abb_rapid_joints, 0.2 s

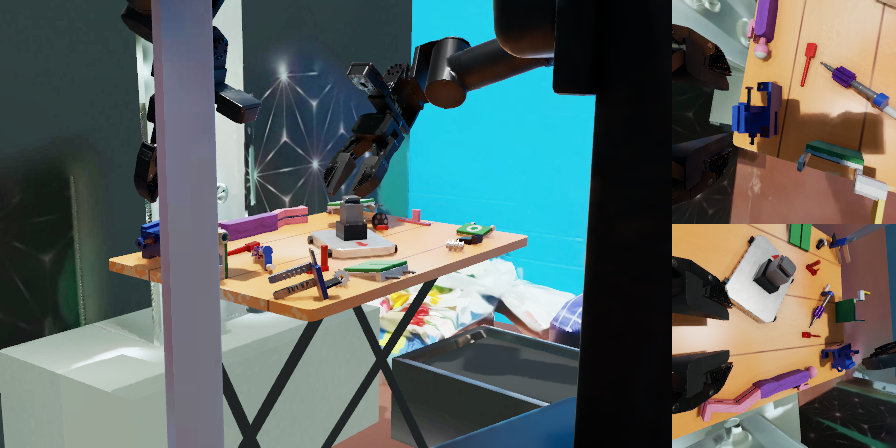R joints -49 -24 56 -51 -7 -7 70, 487 -64 71, -13 70 -70, 98 18 0, 37. L joints -73 59 -97 -99 -43 -12 -54, 485 279 101, 33 3 -94, -35 93 -9, 53. Camera -696 858 311, 78 -60 -20, -61 -79 0
T_ROB_R: MoveAbsJ [-48.5,-24.4,56.0,-50.7,-7.0,-6.9,69.8], vmax, fine, tool0;
T_ROB_R: g_MoveTo 37.0;
T_ROB_L: MoveAbsJ [-73.0,59.3,-97.3,-99.0,-43.4,-12.1,-54.5], vmax, fine, tool0;
T_ROB_L: g_MoveTo 53.3;

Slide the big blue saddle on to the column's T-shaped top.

T_ROB_R: g_MoveTo 38.1;
T_ROB_L: MoveAbsJ [-73.1,59.7,-97.7,-98.2,-44.7,-13.4,-53.2], vmax, fine, tool0;
T_ROB_L: g_MoveTo 54.8;
